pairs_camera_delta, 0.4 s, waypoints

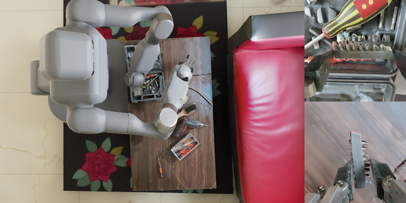R 207 -215 1919, 20 -26 95, 83 55 -2, 25. L -81 -116 1942, 3 1 100, -99 14 3, 74. Camera 1992, -3 0 -100

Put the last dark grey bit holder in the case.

R: position x=+0 y=+0 z=+0 rotation rx=-0.1 ry=+0.5 rz=+0.1 grip=-25 | L: position x=-1 y=-1 z=+14 rotation rx=+0.2 ry=-0.5 rz=+0.0 grip=-36
